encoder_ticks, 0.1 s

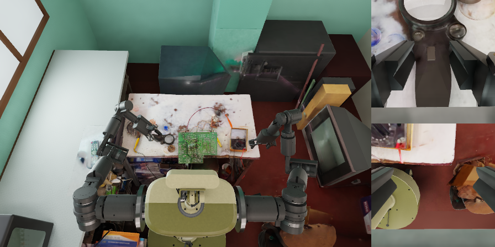R joints -51 60 87 -105 41 139 16, 399 -423 136, 0 0 -100, 0 -100 0, 78. L joints -140 -89 114 -40 -57 87 91, 519 197 18, -15 -60 -78, -97 24 0, 38. Camera -141 26 1375, 49 -1 -87, 1 -100 1
1465,2726,3034,854,2517,3625,2225,78,460,1031,3350,1598,1398,3036,3089,38

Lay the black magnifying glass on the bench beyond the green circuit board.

1465,2726,3034,854,2517,3625,2225,78,463,1036,3349,1568,1397,3053,3068,0
